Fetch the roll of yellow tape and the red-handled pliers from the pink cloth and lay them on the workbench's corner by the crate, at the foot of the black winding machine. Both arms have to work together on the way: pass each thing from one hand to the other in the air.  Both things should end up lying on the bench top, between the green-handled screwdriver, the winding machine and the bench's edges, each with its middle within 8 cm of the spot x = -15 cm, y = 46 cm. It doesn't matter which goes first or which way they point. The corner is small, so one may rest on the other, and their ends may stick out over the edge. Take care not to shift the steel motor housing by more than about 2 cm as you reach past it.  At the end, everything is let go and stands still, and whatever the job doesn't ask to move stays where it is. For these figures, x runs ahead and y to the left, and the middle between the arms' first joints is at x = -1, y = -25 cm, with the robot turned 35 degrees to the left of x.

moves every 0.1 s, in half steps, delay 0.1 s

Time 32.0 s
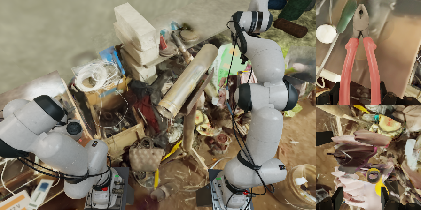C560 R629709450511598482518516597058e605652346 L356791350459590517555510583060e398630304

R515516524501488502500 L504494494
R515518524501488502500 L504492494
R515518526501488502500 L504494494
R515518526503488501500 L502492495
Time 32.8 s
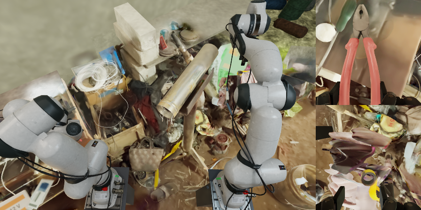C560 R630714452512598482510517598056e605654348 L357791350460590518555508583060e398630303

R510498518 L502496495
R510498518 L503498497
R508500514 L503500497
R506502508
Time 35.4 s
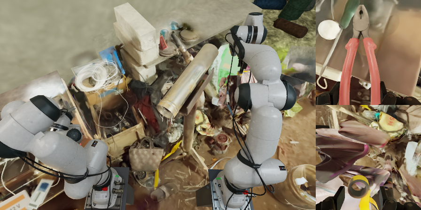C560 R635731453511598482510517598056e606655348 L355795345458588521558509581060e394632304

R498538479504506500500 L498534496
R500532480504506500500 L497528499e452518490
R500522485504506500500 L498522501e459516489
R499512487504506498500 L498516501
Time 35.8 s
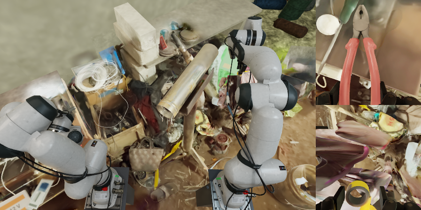C560 R635736452511598482511517598056e606654347 L355798345458588520558509581060e391633304

R497504488504506498500 L499514503
R498504490502506499500 L498510505498506496490
R498504490502506499500 L499510507497506499490
R499504492502504499460 L498510505499504498522
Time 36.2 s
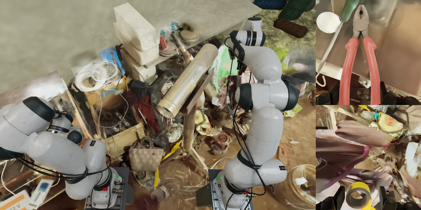C560 R635736452510598483511516598056e606653347 L355798344458589520558508581060e389634303

R499504492502504499460 L501508502499502498522
R499504494502502499460 L500506500499502498522
R501502497500500500460 L504504498499502498514
R502502499500500500460 L506504498499500498505
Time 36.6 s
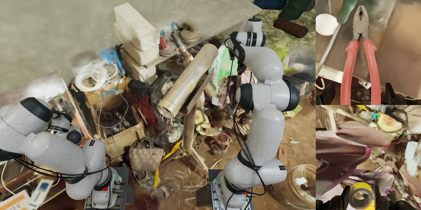C560 R635736451510598484513515598040e606651345 L354799345459589521559509580080e387634303

R501502502500500500460 L507504497
R501502502500500500460 L506502498
L506502498
hold
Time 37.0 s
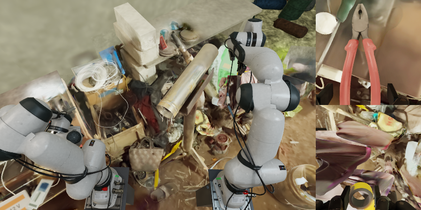C560 R635737450510598484513515598040e606651345 L355799345459589521559508580083e386635303

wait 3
R501498502 L501494497
R499494503 L501490497
R500492504 L501484497
R500488504 L501476497
R498482505 L499468498
R498478505 L497458499
R497470508 L495454498
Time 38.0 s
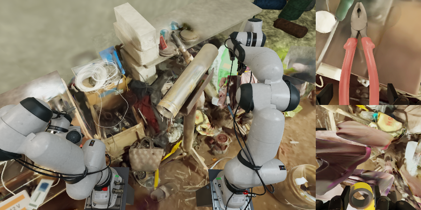C560 R635736451510598484513515598040e606651345 L356799345460589521559508580083e387634303

R496466506 L497452497
R497470503 L497462497
R497476499 L500470496
R497484497 L502478495
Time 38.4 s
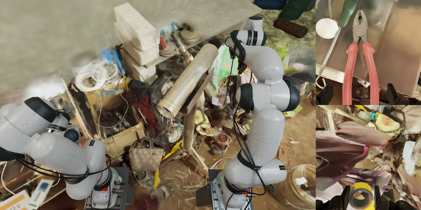C560 R635734452511598485513513598040e606651345 L355795346460589521560507580083e392632302

R497488497 L504484494
R497488497 L504486494
R497488497 L504486494
R497490497 L502486495
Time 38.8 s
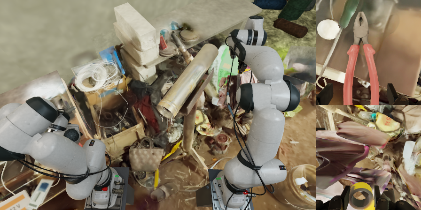C560 R635733452511598485513514598040e606651345 L355794345460589521559508580083e393632302

R497494499 L500488496
L499492498
hold
R500504504
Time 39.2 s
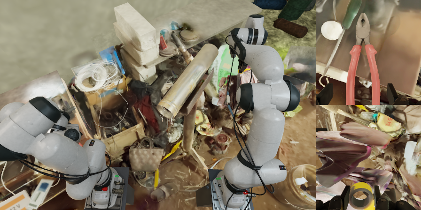C560 R634731451510598484513515598040e606651345 L355792345459589520558508581083e396630302

R500506504 L501504502
R502506504 L501504502
R502504504 L501504502
R501504502 L501504502
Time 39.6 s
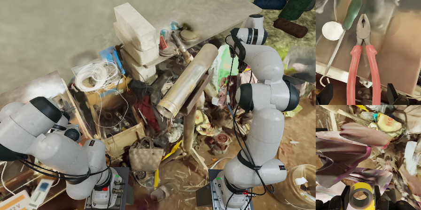C560 R634732451510598483513515598040e606651345 L355792345459589520559509581083e396630302

L501504502
L501504502
L501504502
L501504502
L501504502
L501504502
L501504502
hold
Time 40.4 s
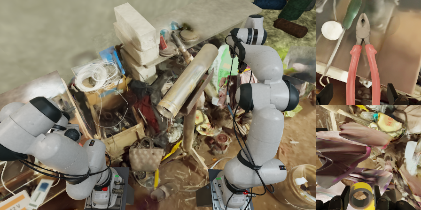C560 R634732451510598483513515598040e606652346 L355792345459589520559509581083e396630302

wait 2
L496500502
L496500502
R498478505 L507486521499500503500
R495458509 L519472540500498504500
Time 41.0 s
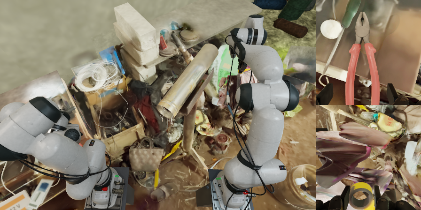C560 R634732451510598483513515598040e606652346 L356792345459589520559508581083e396630302

R493440509 L529458562501498508500
R491430504 L534448575502498510500
R488428503497500503490 L536440578502498514500
R489450500 L522450551501500513500
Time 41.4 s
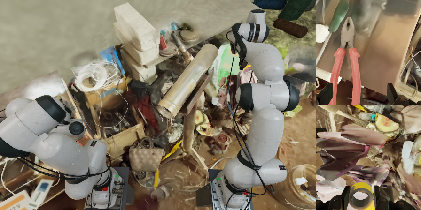C560 R633724453510598485513514598040e606652346 L360789354459589519557509582083e400630304

R488450498498500505490 L521450545501500513500
R488450497498500505490 L522452541501498513500
R485440496499500507490 L529450548501496513500
R487448495499500507490 L525456537501498513500
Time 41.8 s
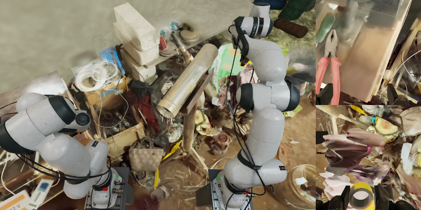C560 R632715453508599485514513598040e606652346 L365784365456588520556509582083e408628304

R483444490499500509490 L526452541501498513500
R480442484498500512490 L527450543501498513500
R478434479499500513490 L531446548501498513500
R481444480500498511490 L522452536501500513500
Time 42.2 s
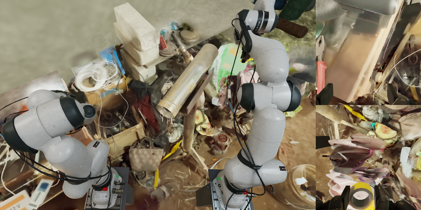C560 R630707452503599486514513598040e607651345 L371778375455587521555509583083e415627304

R474428470503500516490 L535438550503500512500
R464412457503500523490 L547424565504502509500
R455394445504500529490 L563408575506504508500
R454382439505502533490 L571394580508508508500
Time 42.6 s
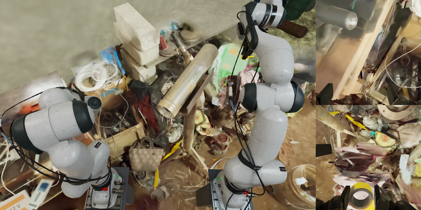C560 R626697450495599489514512598040e609649343 L379771385455586522555508583083e423626301

R451380436505502533490 L578384571511510504495
R449384437507502532490 L581380557511512500495
R442392436505504533490 L579374538510514493495
R438398435506504534490 L582372524511516489500
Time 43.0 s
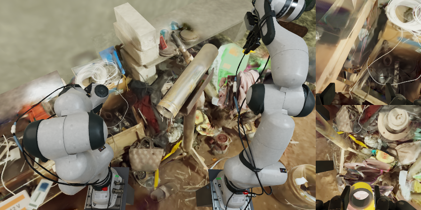C560 R619679443478597494513509599040e611644337 L394756399459586530560501580078e433626292

R430406432504506535490 L583370506510518483500
R424412430505506537490 L586370492510520478500
R425428432503506533490 L574384479508520477500
R430442434502506530490 L564400471506518478500
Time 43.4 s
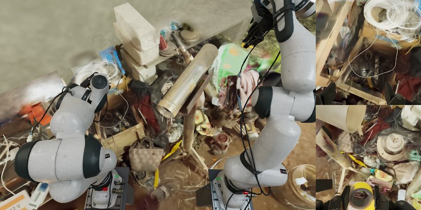C560 R610664436462592500513505599040e612638329 L408737404472588539567489573076e433627275

R435454439501506528490 L553414466505516481500
R449470452499506522490 L537440469503512486500
R448476459501506522490 L536440467502512484495
R444478461501508523490 L537438465500514480495
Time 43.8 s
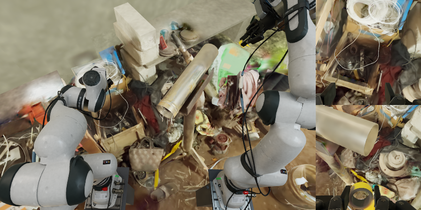C560 R602655430450587502513505599040e611633320 L417723402485588545572478566076e427630260

R437476459502508525490 L543428464501516478500
R447480462502508521490 L534440468501512482500
R443482459502508521490 L536436467501512482500
R438482457503508523490 L539432464499514478500
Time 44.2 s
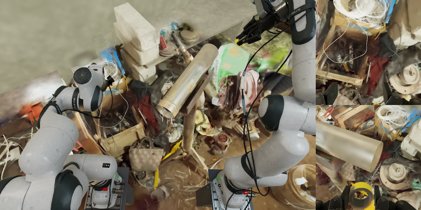C560 R594651426441580505514504599040e610630313 L424713400498588548573469560071e421633252

R431482456504508524490 L543424464501516476500
R441488460502506519490 L534436468500512480500e472528455
R441490458502506519490 L534436468500512480500e475526461
R434492458502508521490 L537434469499514478500
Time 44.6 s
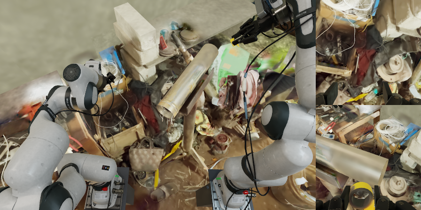C560 R586647422433574508515503599040e609628305 L430703397511586549573460555071e415637246

R427490457504508524490 L541426469498516475500
R440496461502508519490 L532438473498512479500
R438496457502506521490 L535434474499512478495
R436496458501508522490 L537432475499514477495
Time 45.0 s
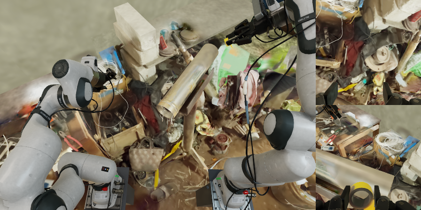C560 R577644419426566511516501599040e608626297 L436692394524584549572451549070e410640242

R429496456502508525490 L544424475498516475500
R441500460502506519490 L534438479498512479500
R441500458502506519490 L536436482498512479500
R438498457502506521490 L540434483497512477500
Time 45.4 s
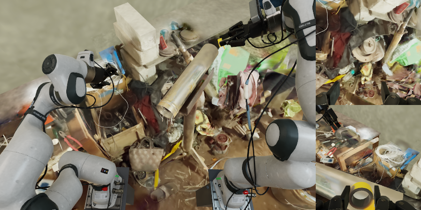C560 R568641415419557514518501598040e607625290 L442682392537579548568442544066e405641242

R432496457504506524490 L547426482496514476500
R444500461503506518490 L537440484496512480500
R443502459503506518490 L540438487497512477500
R441500458504506520490 L544436490497514477500
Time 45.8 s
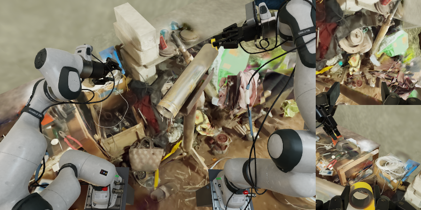C560 R559639411414548517520501598040e606625283 L449671391549574546563433540066e401642243

R434498457506506524490 L550430490495516474500
R446504460506504519490 L540444492496512480500
R446504460506504519490e491508439 L544444496496512480495
R443502459508504518490e491510439 L551444498495514478495
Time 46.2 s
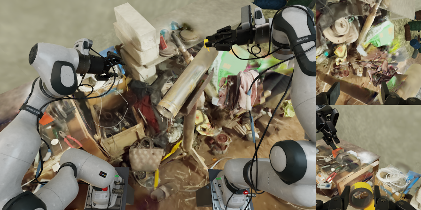C560 R550636408410538519522502598040e605626276 L456660390561566543556425536065e397642245

R439502459509504520490 L560438498494514476500
R452506464507504517490 L548450501494512481500e493484534
R454506463507504517490 L551452502494514481500
R449504463508506518490 L555450502496514480500
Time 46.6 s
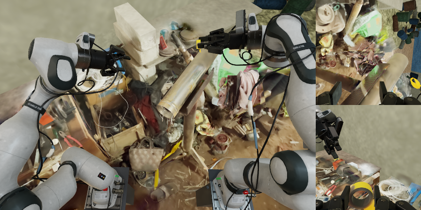C560 R541634404406528521522502597040e604627270 L465651389571558539548419534061e393641249

R440502461509506520490 L564444501496516476500
R449506463507504517490 L553454501497512482500
R451506462506504515490 L556456504496512480500
R454504463507504517490 L563454506498512479500
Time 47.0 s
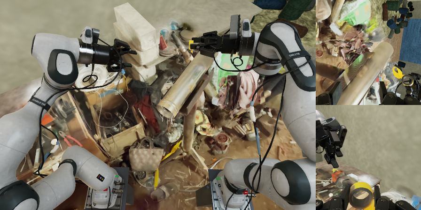C560 R532632400404517523524501597040e604628265 L474643388580549533540414532061e392639253

R449502461508504518490 L572450506498514475500
R457508466506504515490 L560460509498510481500
R461510469506504513490 L564464507500510480500
R466508471505504511490 L566466507500510480500
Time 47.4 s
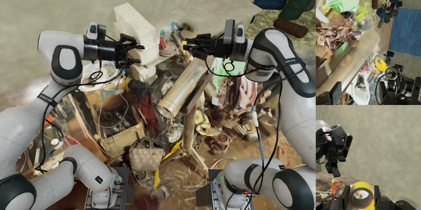C560 R524630397403507525525501597040e604629261 L484635388588539527531410530061e389638258

R469508472505504511490 L568468506500510480500
R472508475506504508490 L561472506500510485500
R482512479504504505490 L543482508500506489500
R491514484 L534488509501504493500
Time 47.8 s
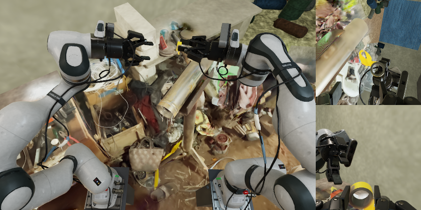C560 R519629394403501526526501597040e605629259 L493630387593530523523407529061e388636263

R499514487 L531492511499504494500
R502514488 L530494509500504496500
R502514488 L528496510
R502514488 L526498511501502497500
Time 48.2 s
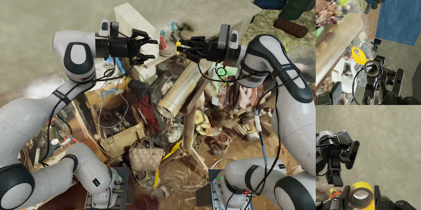C560 R518629394404500527527501596040e605630258 L498629387594526520520406529061e389635266

R500512489 L524498509
R501508493 L524500509501502497500
R502504495 L523500508
L518500507501502497500
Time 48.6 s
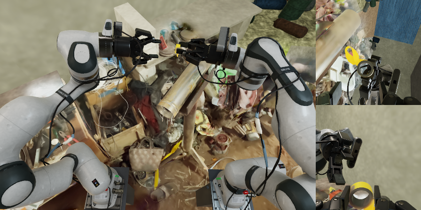C560 R518631392404501527527500596040e605630257 L501628387595525519519406528061e389634268

L512500508
L507500510
L504502509
L504502509
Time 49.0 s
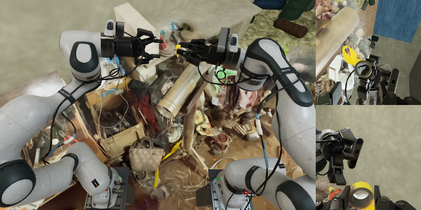C560 R518631392404500528528500596040e605630256 L503628387595523518518406528061e389634269

L503502507
L502502506
hold
hold
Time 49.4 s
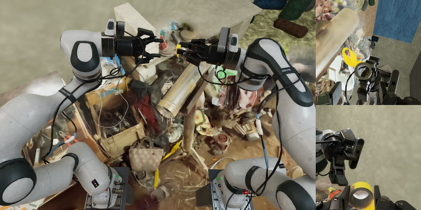C560 R519631392404500528528500596040e605630256 L503628388595524519518406528061e390634270

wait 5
L518504501
L536508502499500498500
L555514507
L565518509
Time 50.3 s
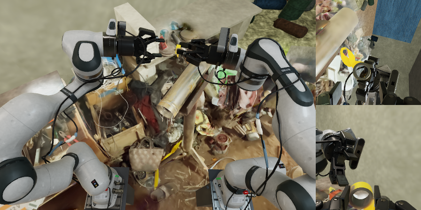C560 R519631392404500528528500596040e605630257 L505628388596523518517405528061e390633271

L560518509500500500500
L552512510
L541506511
L534504507
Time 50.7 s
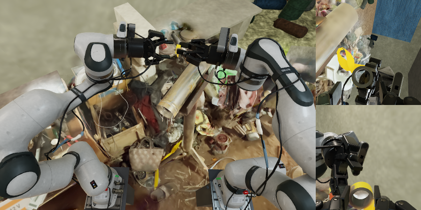C560 R519631392404500528528500596040e605630257 L514631389596522518517406528061e393631275

L527502508
L519502505
L519502505
L519502503
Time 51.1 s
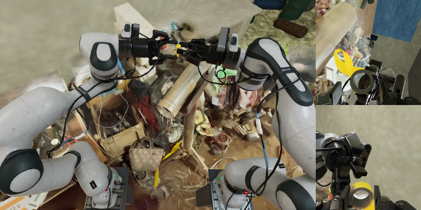C560 R518631392404500528528500596040e605630257 L517632390596522518517405528061e395630277

L521502504
L521502504
L517500504
L512500502
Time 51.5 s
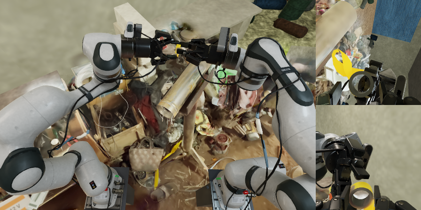C560 R518631392404500528528500596040e605630257 L520632391596522518517405528061e396630278

L507500501
L504498500
hold
hold
L502500499500498500460
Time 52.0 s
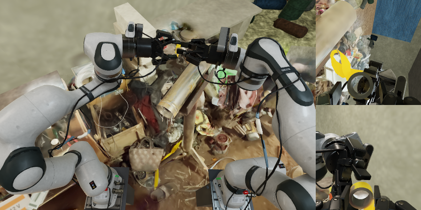C560 R518631392404500528528500596040e605630257 L521632391596522518517405528061e396630279

L501502502500498500460
L498502501498498501460
L498504501498500501460
L496502502498500501463
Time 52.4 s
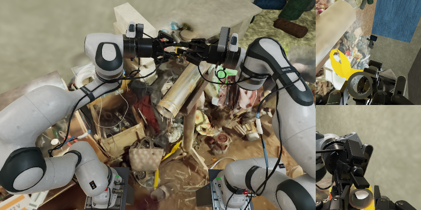C560 R519630393404500528528500596040e605630257 L521632391596522518516405528037e397629279

L496502502498500501463
L496502502498500501463
L496502502
hold
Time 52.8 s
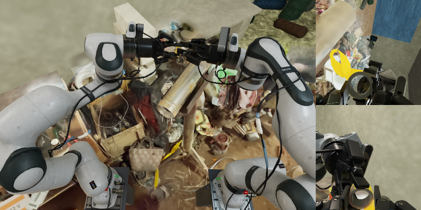C560 R519630393404500528528500596040e605630257 L521632391596522519517405528037e397629279

hold
hold
hold
hold
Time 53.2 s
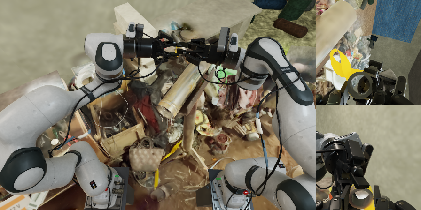C560 R518631393404500527527500596040e605630257 L521632391596522518517405528037e397629278

hold
hold
R499500498500500500522
R499500498500500500522
R499498498500500500522
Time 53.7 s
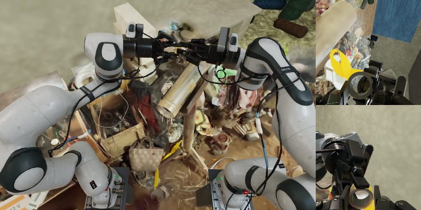C560 R518631392404500527527500596044e605630257 L521632391596522518517406528037e397629278

R503500501500500500514
R503500501500500500505 L506498493
L506498493
L506498493
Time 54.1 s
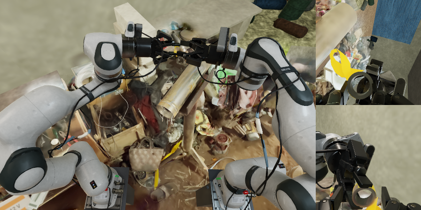C560 R518631392404500527527500596062e605630257 L520632392596522519516406529037e397629278

L508500492
L506500493
L505500496
hold
hold
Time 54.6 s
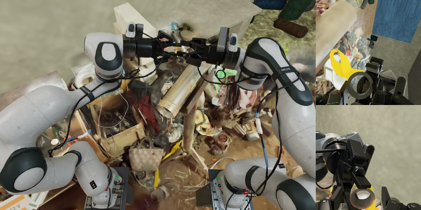C560 R518631392404500527527500596062e606630257 L521632391596522518516406529037e397629278

R523498497 L472504501501496502490
R544496490 L445506499500494504490
R563496484 L418518502498488510490
R575496477 L400530499495484513490
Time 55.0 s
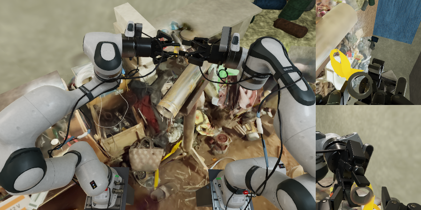C560 R521630392404500527527500596062e606630256 L519632392595524520518406529037e397630277

R577498471 L395544493494482516490
R575500468 L399556489493482518490
R575500466 L407566485493480520490
R573502467 L409570487493478520490
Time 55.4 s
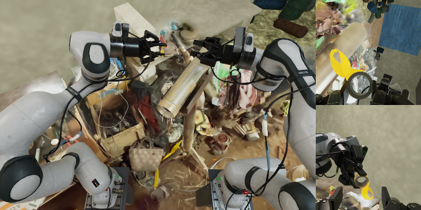C560 R533628390404500527527498596062e607632253 L504636395591532528523408532037e394632271

R555502472 L431560486494482516490
R548502475 L433562485494482516490
R543504477 L432566488494480518490
R543504477 L424574491494478522490
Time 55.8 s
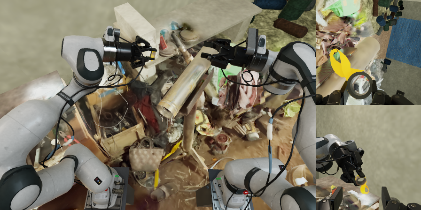C560 R542628387404500527527498596062e608634249 L494644396584541535528411537037e394634264

R536504482 L437562490494482518490
R522504486 L436564488494480518490
R509504490 L434570489495480519490
R501506493 L428580489494478522490
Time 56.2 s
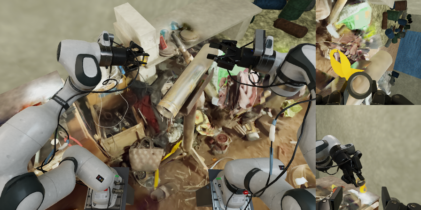C560 R547627385404499527527498596062e609635247 L485652397576550541533415542037e396635258

R499506494 L439566489497482519490
R500506496 L439568489495480519490
R500502496 L438572487496480521490
L433582490495476524490
